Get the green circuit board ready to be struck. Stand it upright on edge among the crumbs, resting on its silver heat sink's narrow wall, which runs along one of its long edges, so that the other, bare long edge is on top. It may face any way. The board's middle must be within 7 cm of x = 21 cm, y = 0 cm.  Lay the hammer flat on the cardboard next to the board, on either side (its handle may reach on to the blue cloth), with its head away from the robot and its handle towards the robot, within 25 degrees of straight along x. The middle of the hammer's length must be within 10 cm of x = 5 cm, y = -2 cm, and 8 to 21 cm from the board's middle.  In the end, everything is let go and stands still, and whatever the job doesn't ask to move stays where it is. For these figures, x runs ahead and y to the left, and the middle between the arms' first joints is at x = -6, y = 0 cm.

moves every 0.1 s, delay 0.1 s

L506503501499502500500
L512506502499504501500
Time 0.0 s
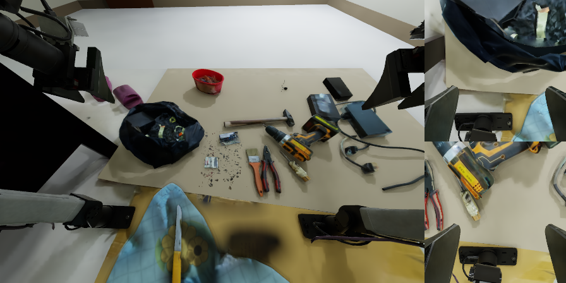C558 R613557312499589546600502499087 L420556319503588548600499494087

L523513504497509501494
L535519506496513502494
L532519507496512502500
L534520508497513502494
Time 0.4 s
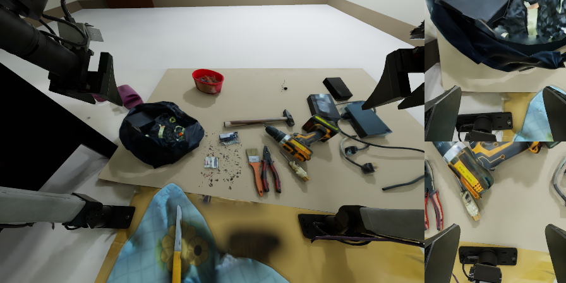C558 R613557312499589546600502499087 L428560319507589544599500484082

L535519508498515501494
L540521507498517501500
L529516506498513501500
L531517506498513500494
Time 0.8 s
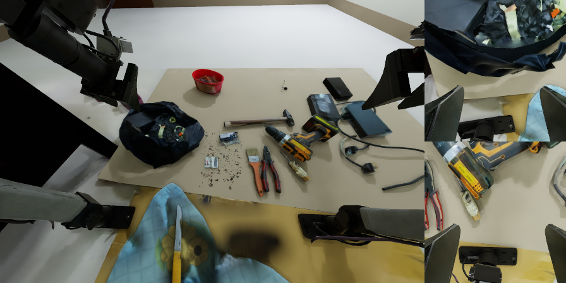C558 R613557312499589546600502499087 L438566321511591541596502470076

L534518506498515500494
L542521506497518500500
L533518505497514500500
L533518506498514499494
